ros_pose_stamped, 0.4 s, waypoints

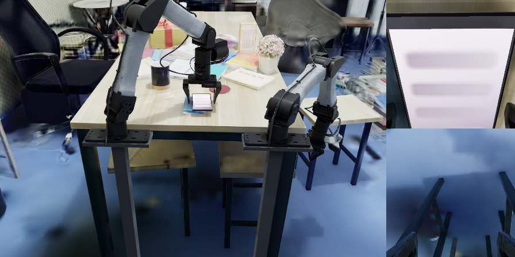R 362 -497 -275, 17 7 -98, -98 15 -15, 67. L 230 -9 35, -2 2 -100, 4 -100 -2, 91. Camera -930 -32 580, 87 4 -50, 5 -100 0
right_pose: {position: {x: 0.3615, y: -0.4966, z: -0.2750}, orientation: {x: -0.650, y: 0.754, z: -0.028, w: 0.087}}
right_gripper: {position: 0.0669}
left_pose: {position: {x: 0.2300, y: -0.0095, z: 0.0351}, orientation: {x: -1.000, y: -0.022, z: 0.008, w: 0.009}}
left_gripper: {position: 0.0911}

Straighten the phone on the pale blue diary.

right_pose: {position: {x: 0.3581, y: -0.4946, z: -0.2776}, orientation: {x: -0.650, y: 0.755, z: -0.023, w: 0.083}}
right_gripper: {position: 0.0678}
left_pose: {position: {x: 0.2300, y: -0.0096, z: 0.0352}, orientation: {x: -1.000, y: -0.022, z: 0.008, w: 0.009}}
left_gripper: {position: 0.0924}
